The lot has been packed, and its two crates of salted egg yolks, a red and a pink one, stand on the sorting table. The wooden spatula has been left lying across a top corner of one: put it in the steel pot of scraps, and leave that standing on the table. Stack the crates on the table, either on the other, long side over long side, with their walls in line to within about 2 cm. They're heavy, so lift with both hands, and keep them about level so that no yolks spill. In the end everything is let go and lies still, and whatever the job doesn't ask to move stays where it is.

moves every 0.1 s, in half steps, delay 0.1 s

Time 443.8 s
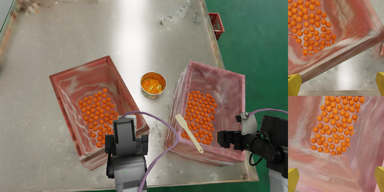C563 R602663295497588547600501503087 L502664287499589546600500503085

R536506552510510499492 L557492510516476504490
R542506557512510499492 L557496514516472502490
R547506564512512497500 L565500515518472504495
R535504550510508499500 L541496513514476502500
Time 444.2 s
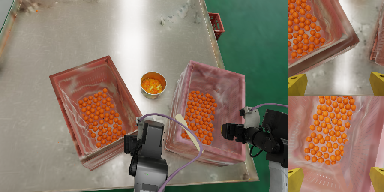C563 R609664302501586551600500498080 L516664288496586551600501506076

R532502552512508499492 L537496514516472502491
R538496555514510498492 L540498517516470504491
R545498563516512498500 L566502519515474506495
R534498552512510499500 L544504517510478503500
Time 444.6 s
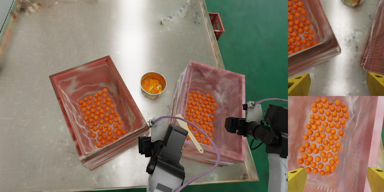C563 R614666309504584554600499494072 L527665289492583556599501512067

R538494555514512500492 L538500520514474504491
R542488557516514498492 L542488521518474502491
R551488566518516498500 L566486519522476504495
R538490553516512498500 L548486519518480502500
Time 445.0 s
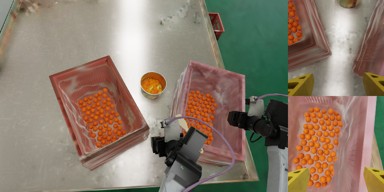C563 R619668317507582557599500489065 L538667291488580558598503518059

R540490555516512498492 L542488519518478502491
R542490557516514498492 L544484519518476502491
R551492566516516498500 L560482521520476504495
R542492553514512498500 L545490513515482506500
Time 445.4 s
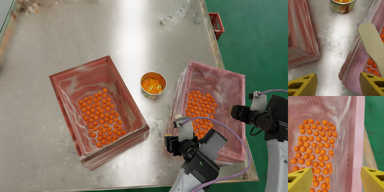C563 R625669324510579561599500484058 L549666293485577562597500523051

R537490544514512498494 L531494511513480508492
R532486538514510498494 L521490508513480508492
R530484540512510497500 L525486511513482506495
R530490538510510497500 L525492507511486507500
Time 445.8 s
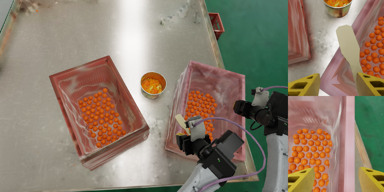C563 R629669329513576564598500480053 L558667295481574565596499529043

R526492533510510499500 L515494506509486509500
R522490523508508499500 L503490506507488509500
R520488520508506499500 L500490504507490509500
R518488520508506499500 L498490504507492509500
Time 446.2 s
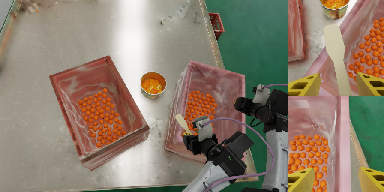C563 R631670332515575565598500478053 L562667296478572566595499532043

R518490522508506499500 L502490502507492509500
R518490522506506499500 L506492505507492509500
R520492522506506499500 L504494504505492509500
R518490518506506499500 L500494504505494511500
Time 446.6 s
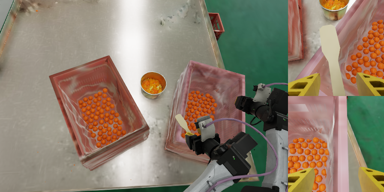C563 R632670335515574566597500477053 L565667296477571567594498534043

R515490514506506499500 L494494501505494511500
R513490511506506499500 L488492501505496511500
R511490511506504499500 L486492500503496508500
R509490509504504498500 L486492502503496508500
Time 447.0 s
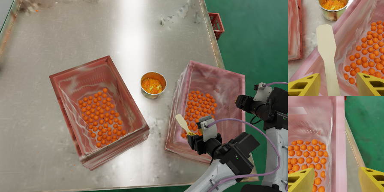C563 R633670335516573566597500476053 L566667296477571567594498535043

R509492509 L488492503503496508500
R509492507 L488492501503496508500
R509492507 L488492501503496508500
R507492507 L488494503503496508500
R507494507 L488492503503496508500
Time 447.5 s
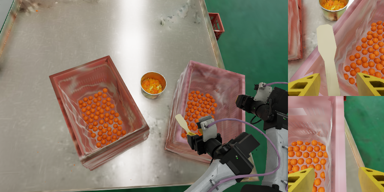C563 R633669335517573566597500476052 L566667296477571567594498535043

R507494507 L488492503503496508500
R507494509 L488492503503496508500
R507494507 L488494503503496508500
R507494507 L488494503503498510500
R507494507 L490496501503498508500
R507494509 L490496501503498508500
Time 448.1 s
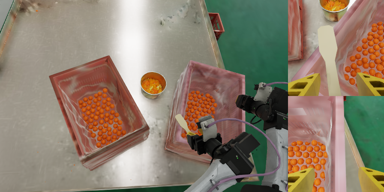C563 R633669335517573566597500476052 L565667297476570567593498535043

R507492507 L490496501501498508500
R507494507 L492496501501498506500
R507492507 L492498501501498506500
R507494507 L492496501501498506500
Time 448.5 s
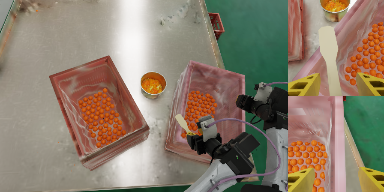C563 R633669335517573566597500476052 L565667297475570567593499536043

R507494507 L492496501501498506500
R507494507 L492496501501498506500
R507494507 L494498501501498506500
R507494507 L494498501501498506500
R507494507 L494498501
R507494507 L494496501
